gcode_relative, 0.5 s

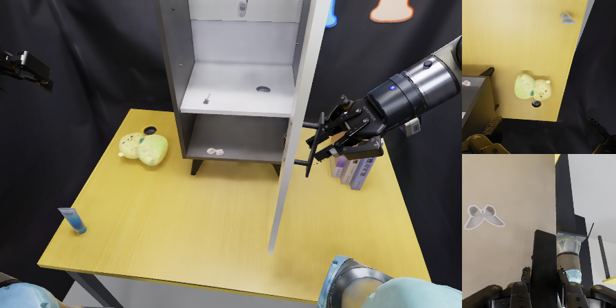R 256 -153 518, -14 78 -61, -97 -22 -6, 30. L 370 416 568, 47 -1 -88, 2 100 0, 88. Camera -119 -4 896, 69 2 -73, 2 -100 -1

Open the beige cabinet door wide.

T1 G91 G1 X0.3 Y-1.2 Z0.4 A0.0 B0.2 C0.6 S45.0
T2 G91 G1 X0.0 Y0.0 Z0.0 A0.0 B0.0 C0.0 S87.6
